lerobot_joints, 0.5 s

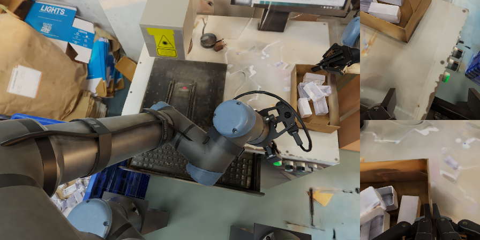R joints -101 -130 -83 -69 129 -108, 647 -346 55, -4 66 -75, 100 3 -4, 4. L joints -120 -98 -135 -9 72 30, 325 -185 97, 22 -48 -85, -91 -42 1, 87. Camera 75 -5 755, 38 16 -91, 19 -98 -9
{"right_j1.pos": -101.3, "right_j2.pos": -130.1, "right_j3.pos": -83.4, "right_j4.pos": -69.5, "right_j5.pos": 129.4, "right_j6.pos": -107.9, "right_grip.pos": 4, "left_j1.pos": -119.7, "left_j2.pos": -98.5, "left_j3.pos": -135.0, "left_j4.pos": -9.3, "left_j5.pos": 72.0, "left_j6.pos": 29.9, "left_grip.pos": 100}

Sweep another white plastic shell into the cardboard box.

{"right_j1.pos": -101.2, "right_j2.pos": -131.0, "right_j3.pos": -83.9, "right_j4.pos": -68.3, "right_j5.pos": 129.5, "right_j6.pos": -107.7, "right_grip.pos": 0, "left_j1.pos": -119.7, "left_j2.pos": -98.5, "left_j3.pos": -135.0, "left_j4.pos": -9.3, "left_j5.pos": 72.0, "left_j6.pos": 29.9, "left_grip.pos": 99}
